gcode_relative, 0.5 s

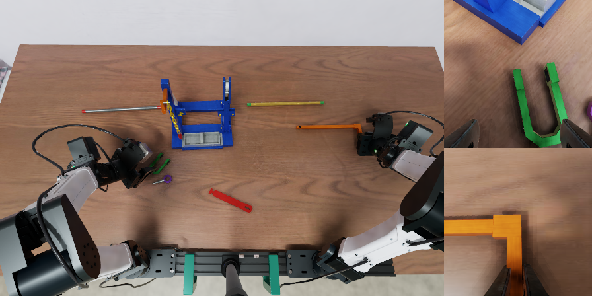R 387 -438 14, 67 2 -75, 3 -100 0, 10. L 285 258 39, 45 -52 -72, -77 -64 -1, 60. Camera 60 34 796, 34 -1 -94, 0 -100 1

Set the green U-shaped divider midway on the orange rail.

T1 G91 G1 X0.0 Y0.0 Z0.0 A0.0 B0.0 C0.0 S0.0
T2 G91 G1 X0.0 Y-0.6 Z-0.1 A-0.2 B0.1 C0.3 S60.0
